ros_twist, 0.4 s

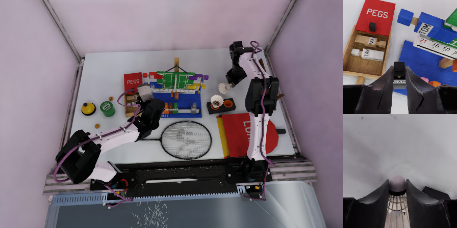R 477 -309 52, 16 -26 -95, -85 -53 0, 23. L 334 135 150, 94 16 -30, 21 -97 15, 15. Camera -184 38 978, 47 -1 -88, -4 -100 -2

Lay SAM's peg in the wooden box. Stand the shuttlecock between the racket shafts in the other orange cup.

right_twist: {linear: {x: -0.007, y: -0.087, z: -0.016}, angular: {x: 0.00, y: 0.00, z: -0.62}}
right_gripper: {position: 0.012}
left_twist: {linear: {x: 0.006, y: 0.041, z: -0.006}, angular: {x: -0.39, y: 0.34, z: 0.47}}
left_gripper: {position: 0.000}
